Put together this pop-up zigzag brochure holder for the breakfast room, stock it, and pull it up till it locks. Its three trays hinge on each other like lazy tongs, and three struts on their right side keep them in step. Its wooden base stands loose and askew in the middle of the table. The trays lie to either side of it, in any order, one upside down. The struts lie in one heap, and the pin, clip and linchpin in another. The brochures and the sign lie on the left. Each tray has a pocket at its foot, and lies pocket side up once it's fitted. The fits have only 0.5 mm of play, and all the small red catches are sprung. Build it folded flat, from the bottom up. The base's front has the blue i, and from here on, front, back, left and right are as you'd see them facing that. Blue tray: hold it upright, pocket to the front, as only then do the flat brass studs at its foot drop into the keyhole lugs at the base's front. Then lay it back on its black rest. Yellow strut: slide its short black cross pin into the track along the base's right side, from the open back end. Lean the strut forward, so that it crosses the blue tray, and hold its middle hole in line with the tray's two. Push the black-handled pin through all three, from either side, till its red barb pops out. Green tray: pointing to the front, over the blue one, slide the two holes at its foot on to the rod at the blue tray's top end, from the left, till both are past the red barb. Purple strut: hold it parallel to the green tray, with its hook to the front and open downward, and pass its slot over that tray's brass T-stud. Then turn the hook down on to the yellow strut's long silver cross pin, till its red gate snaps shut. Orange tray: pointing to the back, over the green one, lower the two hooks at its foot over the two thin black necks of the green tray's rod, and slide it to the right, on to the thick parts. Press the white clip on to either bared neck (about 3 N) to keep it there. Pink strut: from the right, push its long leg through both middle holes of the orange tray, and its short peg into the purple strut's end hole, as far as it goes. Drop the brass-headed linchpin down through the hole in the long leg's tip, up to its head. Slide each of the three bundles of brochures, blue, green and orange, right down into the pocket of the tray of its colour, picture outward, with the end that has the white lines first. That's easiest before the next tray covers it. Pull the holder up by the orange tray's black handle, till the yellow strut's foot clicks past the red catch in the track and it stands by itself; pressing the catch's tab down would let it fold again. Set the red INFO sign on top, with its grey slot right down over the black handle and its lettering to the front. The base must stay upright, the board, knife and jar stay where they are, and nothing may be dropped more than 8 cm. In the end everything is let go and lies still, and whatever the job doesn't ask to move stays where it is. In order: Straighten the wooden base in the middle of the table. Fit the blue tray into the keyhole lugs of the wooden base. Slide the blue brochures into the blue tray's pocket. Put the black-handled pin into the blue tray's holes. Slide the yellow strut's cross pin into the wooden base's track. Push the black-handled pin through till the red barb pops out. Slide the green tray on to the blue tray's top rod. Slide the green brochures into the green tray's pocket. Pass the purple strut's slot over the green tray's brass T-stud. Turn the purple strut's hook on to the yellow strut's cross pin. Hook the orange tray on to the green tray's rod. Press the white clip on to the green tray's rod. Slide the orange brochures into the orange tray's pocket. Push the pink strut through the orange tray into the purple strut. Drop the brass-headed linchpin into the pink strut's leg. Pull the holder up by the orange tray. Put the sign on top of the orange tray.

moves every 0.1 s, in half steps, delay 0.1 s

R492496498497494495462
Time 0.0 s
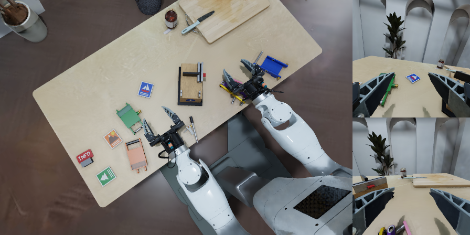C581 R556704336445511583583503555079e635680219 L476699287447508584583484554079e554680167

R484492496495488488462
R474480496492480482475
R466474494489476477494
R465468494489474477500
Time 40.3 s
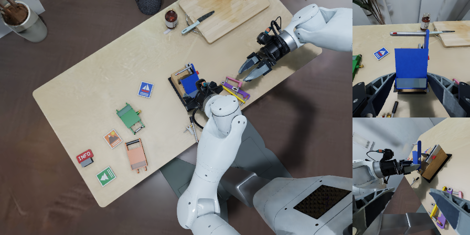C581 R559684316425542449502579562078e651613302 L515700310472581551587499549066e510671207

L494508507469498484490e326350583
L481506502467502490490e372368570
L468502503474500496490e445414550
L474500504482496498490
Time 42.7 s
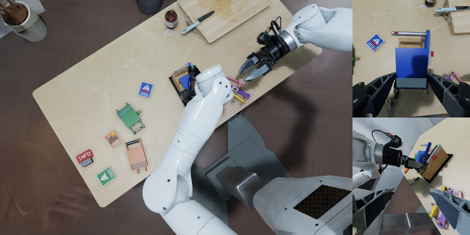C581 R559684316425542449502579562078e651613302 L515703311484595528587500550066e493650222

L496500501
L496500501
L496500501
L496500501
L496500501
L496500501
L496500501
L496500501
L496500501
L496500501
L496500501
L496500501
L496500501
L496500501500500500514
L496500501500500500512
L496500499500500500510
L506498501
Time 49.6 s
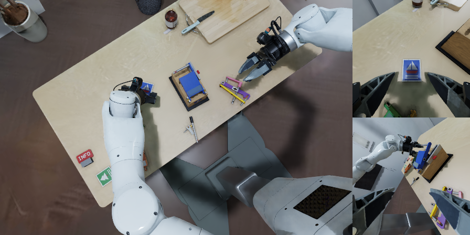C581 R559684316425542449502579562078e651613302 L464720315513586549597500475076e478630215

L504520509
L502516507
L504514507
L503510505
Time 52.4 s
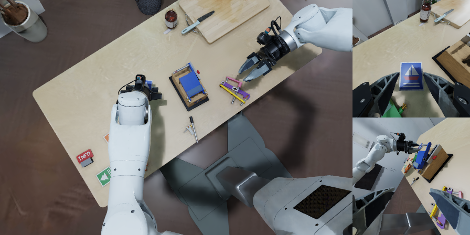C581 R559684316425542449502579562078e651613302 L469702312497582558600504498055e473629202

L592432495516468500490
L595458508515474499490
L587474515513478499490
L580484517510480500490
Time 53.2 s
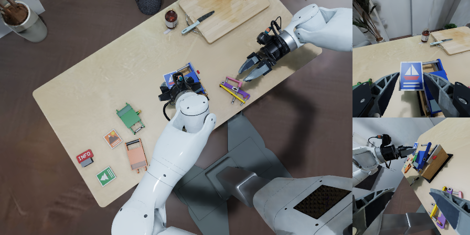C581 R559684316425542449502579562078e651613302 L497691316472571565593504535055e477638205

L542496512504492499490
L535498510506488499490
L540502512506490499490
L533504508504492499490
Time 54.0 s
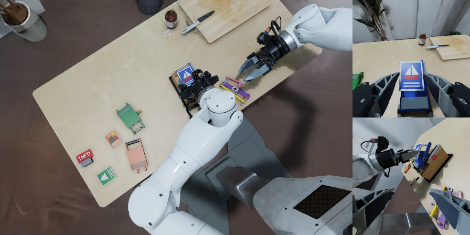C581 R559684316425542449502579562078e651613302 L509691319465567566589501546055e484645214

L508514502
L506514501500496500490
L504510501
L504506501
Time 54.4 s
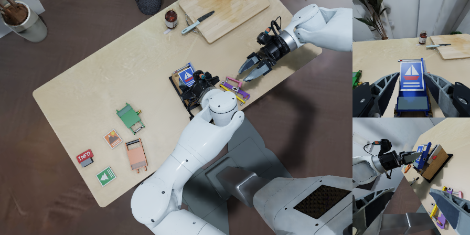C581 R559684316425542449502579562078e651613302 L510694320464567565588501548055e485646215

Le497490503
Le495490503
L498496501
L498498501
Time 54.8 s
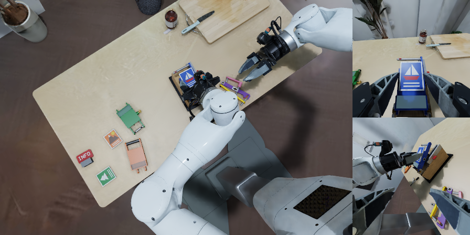C581 R559684316425542449502579562078e651613302 L510694320464567565588501548055e486646216

hold
hold
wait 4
L501504496
L504508493499502498490
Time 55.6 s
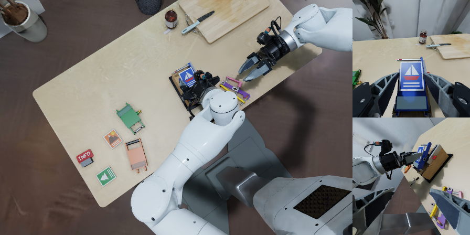C581 R559684316425542449502579562078e651613302 L510694320464567565588501548055e485645216

L506508491
L507506489
L507504489
L507504489
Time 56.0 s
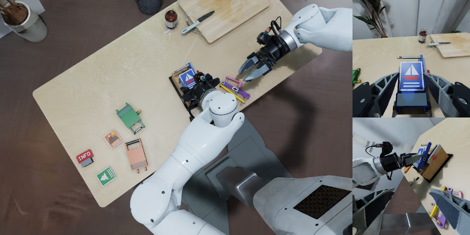C581 R559684316425542449502579562078e651613302 L511695318465568565588500547055e485646215

L507504489
L510506486
L507504489
L507504489
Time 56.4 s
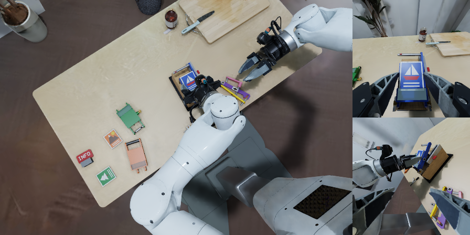C581 R559684316425542449502579562078e651613302 L512696316465568565588500547055e485646214

L507504487
L507504489e496492501
L507504489e496490501
L507504487
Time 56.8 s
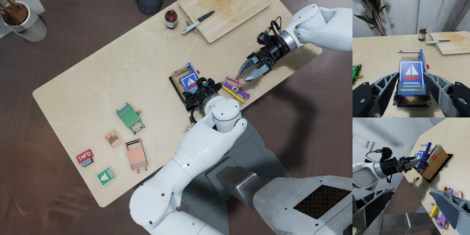C581 R559684316425542449502579562078e651613302 L513697314465568565588500548055e484646214

L507504489
L505502495
hold
hold
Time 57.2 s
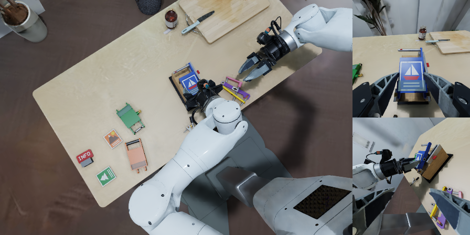C581 R559684316425542449502579562078e651613302 L514697313465568565588501547055e484645213

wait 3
L502502499500500500514
L502502499500500500509
L502502499500500500507
hold
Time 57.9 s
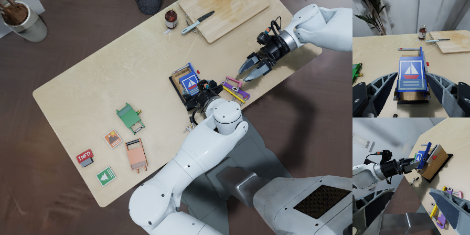C581 R559684316425542449502579562078e651613302 L514697313465568565588501547064e484646213

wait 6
L508484485
L516468469
L518470451489506495500
L515480440480512491500
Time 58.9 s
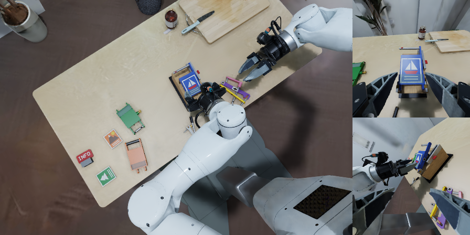C581 R559684316425542449502579562078e651613302 L517694306467571562589501546064e482644211

L500494438476512490500
L494508439474512490500e468458470
L490518440472514489500e470456470
L487522441471514491500
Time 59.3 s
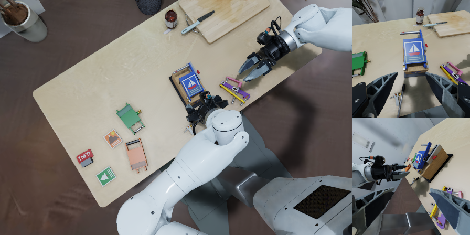C581 R559684316425542449502579562078e651613302 L518696293479584549593502536064e477639205

L486526445474512490500
L491524453478512490500
L490518467483508494500e487472487
L492516475485506494500e491474496
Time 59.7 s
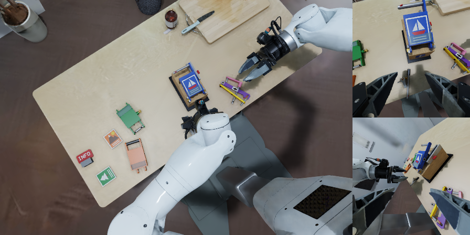C581 R559684316425542449502579562078e651613302 L518702283489593536596500528064e474634201

L489516479486506497500
L490514483490504498500
L493512486492502498500
L493512494
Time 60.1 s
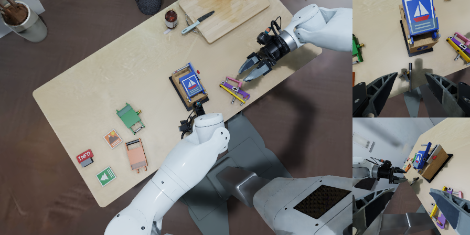C581 R559684316425542449502579562078e651613302 L517705279493596529597500524064e473632200

L494514499e497490503
L496516501498500500500e499490506
L493514502
L495512503498502500500
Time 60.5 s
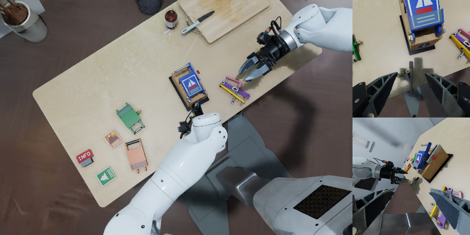C581 R559684316425542449502579562078e651613302 L516707279493596528597500524064e473631201

L500508500
L500504500
hold
hold
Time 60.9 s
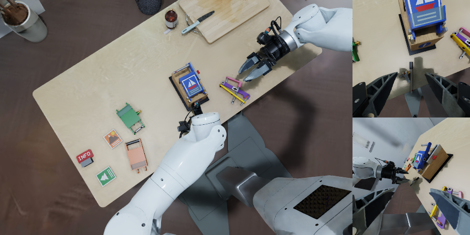C581 R559684316425542449502579562078e651613302 L516708279493596527597500523064e473631201

hold
L498500501500500500469
L498500501500500500469
L500500500500500500481
hold
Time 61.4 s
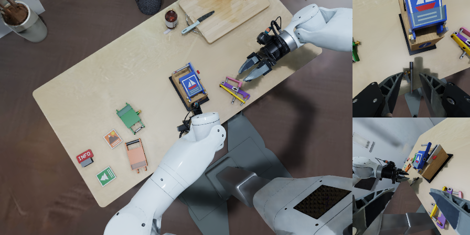C581 R559684316425542449502579562078e651613302 L516708279493596527597500523034e473631201

hold
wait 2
L499518506
L497534512500500498500
L495548511501500496500
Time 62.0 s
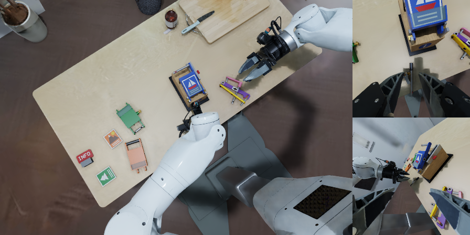C581 R559684316425542449502579562078e651613302 L516711281494596528597500523033e474632202

L496548509
L497542505
L501532506
L499524506
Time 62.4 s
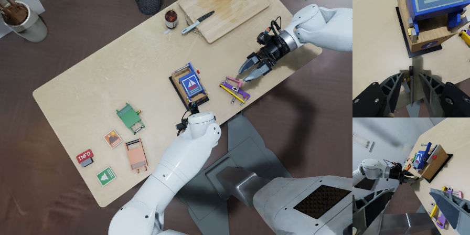C581 R559684316425542449502579562078e651613302 L515718283495596528597499523033e475635202

L499522506
L499518504
L499516504
L500512502
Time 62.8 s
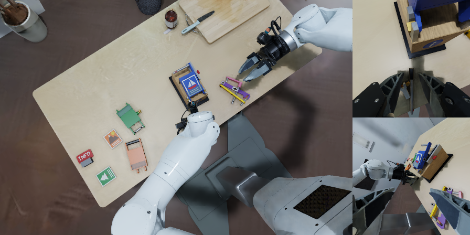C581 R559684316425542449502579562078e651613302 L515722284495596528597499523033e476637204

L500512502
L499514504
L499514504
L500508500
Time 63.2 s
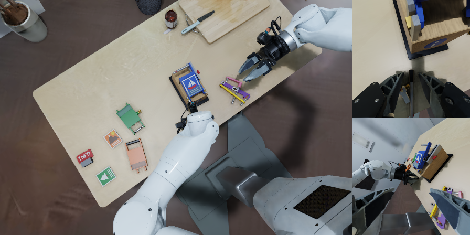C581 R559684316425542449502579562078e651613302 L515725285495596528597499523033e477638204

hold
hold
hold
L500500500500500498467
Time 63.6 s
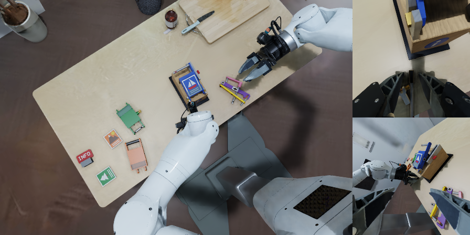C581 R559684316425542449502579562078e651613302 L515725285495596528597499523033e477638204

L500500500500500498467
L498500500500498500480
L498500500500498500489
L500500500500500500489
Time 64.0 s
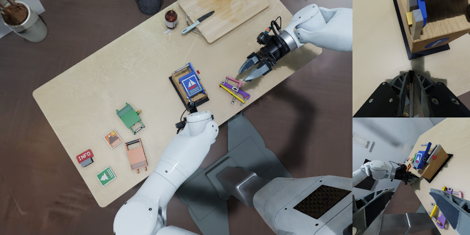C581 R559684316425542449502579562078e651613302 L515725284495596528597498523011e476638204

L502500500500500500489
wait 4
R481494502503500495500 L500476500
R460488503509500488500 L500450500
R438474501514498483500 L493446502506490499490
R430470502515498481500 L489458502511480497490
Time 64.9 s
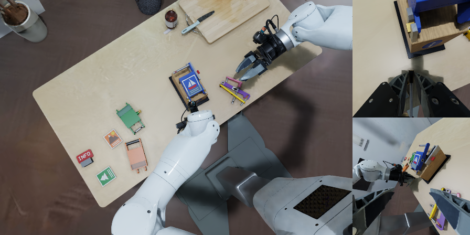C581 R554683317428550452509576565078e649611303 L515720284495596528597498525011e476637203

R436470501514498483500 L491472496509480496490
R440474502514498483500 L482482488509476496490
R437474503514500483500 L476488482512468495490
R442476500512498486500 L471498476512464493490
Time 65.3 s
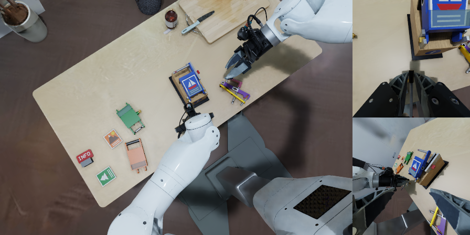C581 R540678318437565458520566573078e641605305 L512715282492594535589491544011e474635197

R456480502509498488500 L470502478512466493490
R477490503506500493500 L466498488512466495490
R489492502 L464494497514466495490
Re490482498 L466490504514466493490
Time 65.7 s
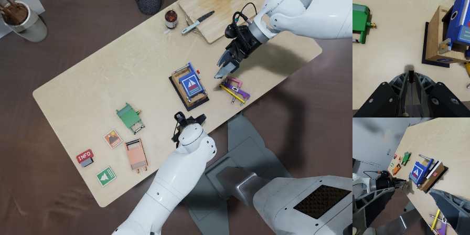C581 R535676318441570461523562575078e635602306 L505714280487590541575482564011e473636190

Re488478499 L466490506512466493490
L467486510514466495490
L466486512514464495490
L468486513512466493490
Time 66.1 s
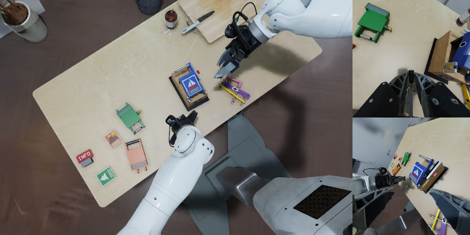C581 R534676318441570461523562575078e634600306 L500713282481588545559473577011e473636187

L467486517512466493490
Re488480497 L465484518514464495490
Re488480497 L469486517514464495490
L473486518512466493490
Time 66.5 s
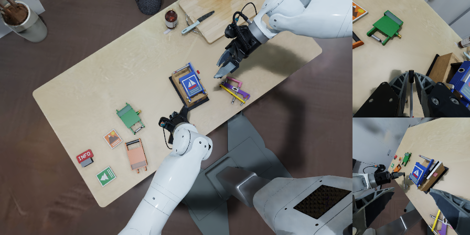C581 R534676318440570461523562575078e633599306 L493710285474584547536464586011e473638187

L471486520512466493490
L470484522514466495490
L473484520514466495490
Re488482497 L473484520514466493490
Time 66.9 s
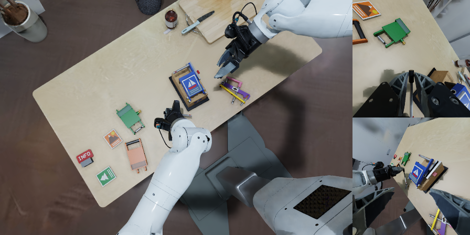C581 R535676318441570461523561576078e632598306 L488707288466581547512454588011e474640189

Re488482497 L471484520512466493490
L471484520512464495490
L472484522514464495490e514526518
L474482523514466493490e516528518
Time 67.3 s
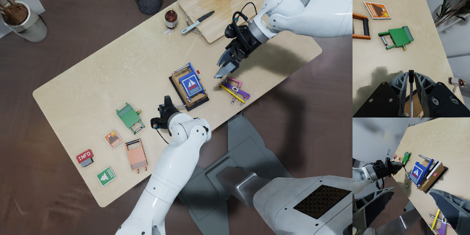C581 R534676318441570461523561576078e631596305 L481703293456578544485445582012e476643193

L479488518512470493490
L484490515509480496490
Re490486498 L487492513507484498490
Re488486497 L487492513507482498490
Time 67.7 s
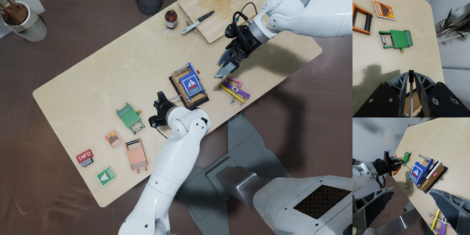C581 R535676318440570461523562575078e631595305 L478702295453578542471441576012e478646195

L488490514505484497490e516522512
L497490514504490499490e516524510
L505498512502494499490
L510498511502496499490
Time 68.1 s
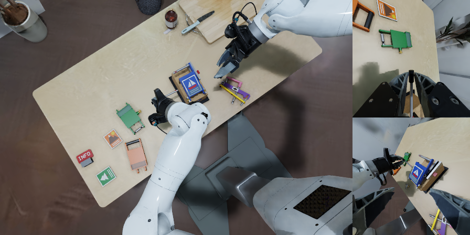C581 R535676318441570461523561576078e630594305 L477701297450577540463440571012e481649198

L506494510
L503496505
Le508510502
Le506510501
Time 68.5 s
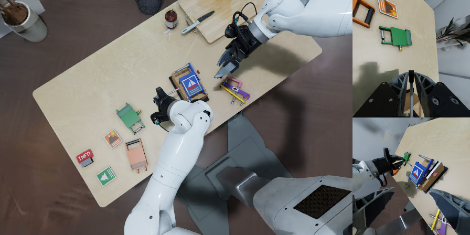C581 R535676318441570461523562575078e630594305 L478700299450577540462439569012e482650199

hold
hold
L496498501
hold
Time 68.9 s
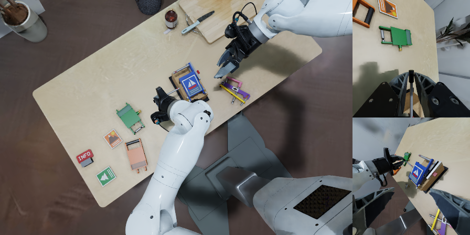C581 R535676318441570461523562575078e630594305 L478700299450577540462439569012e482651199

hold
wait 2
L501500502500498500490
L503500503
L507500504501498502490
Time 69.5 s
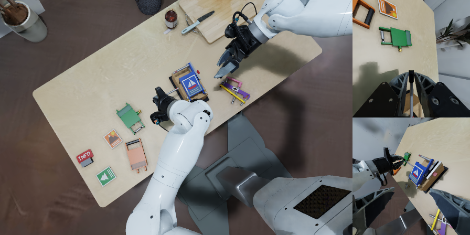C581 R535676318441570461523562575078e630594305 L478700299449577539461439569012e483652200

L507500504e514520501
L511504505
L511504505
L509502504
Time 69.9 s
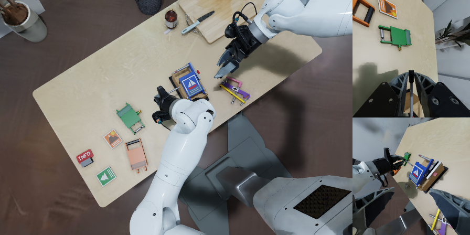C581 R535676318441570461523562575078e630594305 L479700300448576539462438568012e485654200

L509500504e514518501
L509498504e518522500
L514504503
L511502505
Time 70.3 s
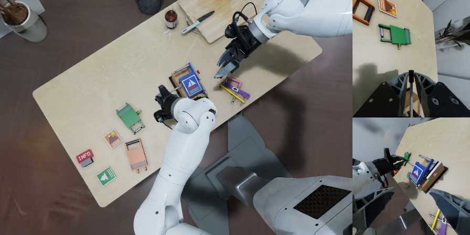C581 R535676318441570461523562575078e630594305 L481700300448576539462438568012e487656201

L509500504
L509500504e518520500
L509500504e523526499
L514504503
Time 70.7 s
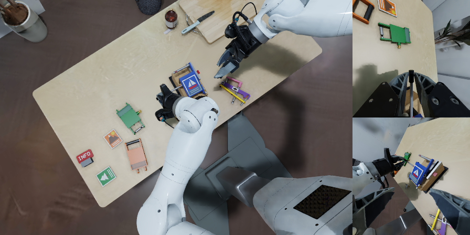C581 R535676318441570461523562575078e630594305 L481700301447575539462438568012e489658202

L515504506
L500500500500500500490
L500500500
hold
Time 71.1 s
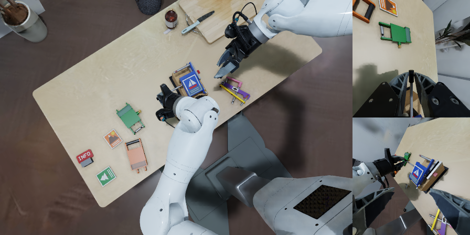C581 R535676318441570461523562575078e630594305 L481700301447576539461438568012e490660202

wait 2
L498500500
L495500497
L497500495
L499498496502502499490e517522488
L500498498e519522490
